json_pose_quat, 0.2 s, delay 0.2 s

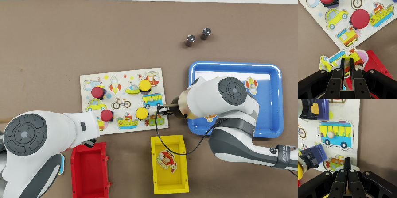R 493 -67 21, -6 41 -91, 10 -90 -42, 1. L 424 192 124, 1 0 -100, -52 -86 -1, 12. Camera 423 -11 867, 14 0 -99, 0 -100 1
{"right": {"position": [0.493, -0.067, 0.021], "rotation": [0.213, -0.975, -0.056, 0.019], "gripper": 0.001}, "left": {"position": [0.424, 0.192, 0.124], "rotation": [0.002, -0.963, 0.269, -0.005], "gripper": 0.012}}

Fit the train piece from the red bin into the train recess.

{"right": {"position": [0.496, -0.064, 0.009], "rotation": [0.214, -0.975, -0.056, 0.010], "gripper": 0.000}, "left": {"position": [0.445, 0.185, 0.087], "rotation": [0.001, -0.965, 0.262, -0.001], "gripper": 0.000}}
